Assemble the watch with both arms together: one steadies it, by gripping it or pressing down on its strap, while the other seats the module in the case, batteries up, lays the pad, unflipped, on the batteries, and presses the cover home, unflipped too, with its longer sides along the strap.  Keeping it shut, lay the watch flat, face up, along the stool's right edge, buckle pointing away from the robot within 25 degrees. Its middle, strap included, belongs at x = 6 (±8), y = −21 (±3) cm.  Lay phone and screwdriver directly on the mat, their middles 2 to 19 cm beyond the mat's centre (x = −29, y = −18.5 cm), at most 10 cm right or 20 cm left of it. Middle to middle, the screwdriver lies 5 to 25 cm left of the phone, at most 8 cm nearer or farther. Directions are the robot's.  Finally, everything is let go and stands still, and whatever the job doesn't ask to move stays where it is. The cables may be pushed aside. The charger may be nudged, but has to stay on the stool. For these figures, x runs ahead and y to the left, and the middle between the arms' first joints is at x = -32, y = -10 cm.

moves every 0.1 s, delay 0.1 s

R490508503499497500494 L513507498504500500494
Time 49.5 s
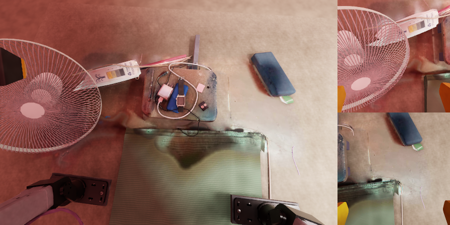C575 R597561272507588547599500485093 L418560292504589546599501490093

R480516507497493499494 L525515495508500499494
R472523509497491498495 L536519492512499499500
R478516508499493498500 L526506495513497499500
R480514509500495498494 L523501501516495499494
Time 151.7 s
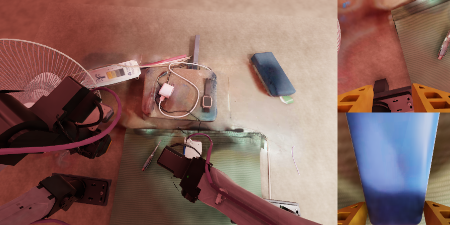C575 R518646237503600500599497488056 L450606259500600500593500462036

R499500500499500500514
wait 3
R495489503502500504500
R490479505504500508500
R486469507506500512500
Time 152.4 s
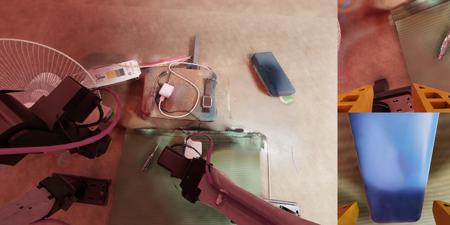C575 R517645237501600501599499488072 L450606259500600500593500462036

R486466508506500513500
R490470506506500512500
R495473505505500511500
R514472504502500504500
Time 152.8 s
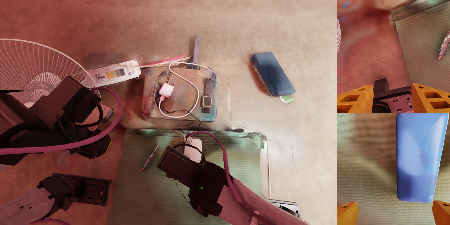C575 R512634240486599509598515488072 L450606259500600500593500462036

R531470504498500498500
R549470502495499492500
R559470500492498489500
R561468497491497488500
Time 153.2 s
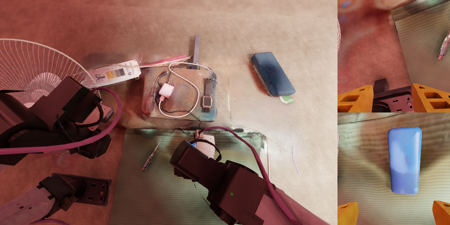C575 R521624243485598512598517486072 L450606259500600500593500462036

R561466495490496488500
R561466493490495488500
R562466491489494488500
R544477490490494491500
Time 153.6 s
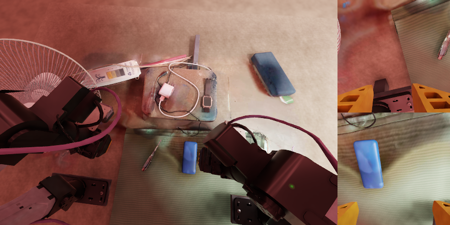C575 R539613245495600508598507483072 L450606259500600500593500462036

R526487489492494494500
R511496489494494496500
R505497493496495498500
R503497495497497499500
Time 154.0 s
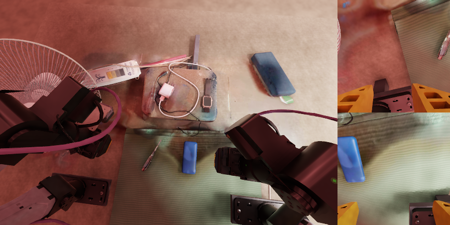C575 R547609243500600502599501485072 L450606259500600500593500462036

R502497497498498499500
R501497498
R500497499
hold
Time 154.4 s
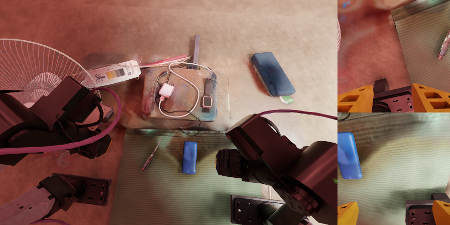C575 R548609242501600501599499487072 L450606259500600500593500462036

hold
hold
hold
hold
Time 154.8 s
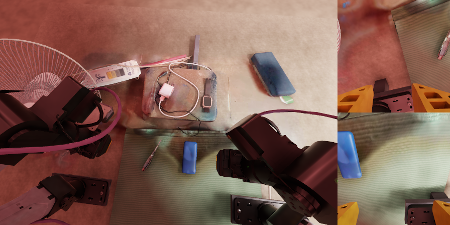C575 R548609242501600500599499488072 L450606259500600500593500462036

hold
hold
hold
hold
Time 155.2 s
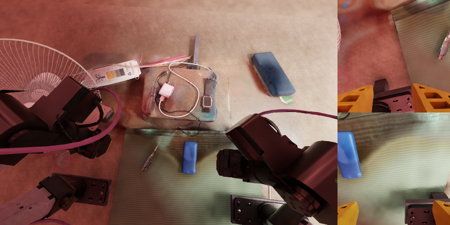C575 R548609242501600500599499488072 L450606259500600500593500462036

hold
hold
hold
hold
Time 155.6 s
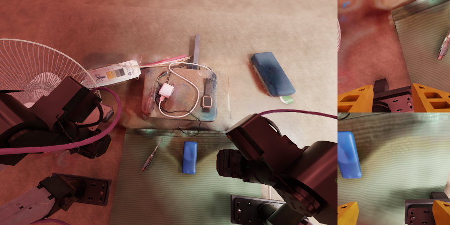C575 R548609242501600500599499488072 L450606259500600500593500462036

hold
hold
hold
hold
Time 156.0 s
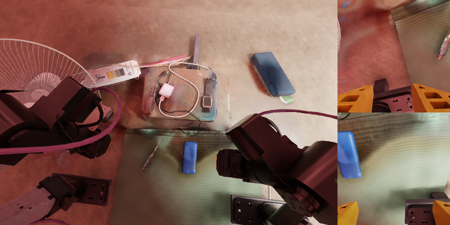C575 R548609242501600500599499488072 L450606259500600500593500462036

done
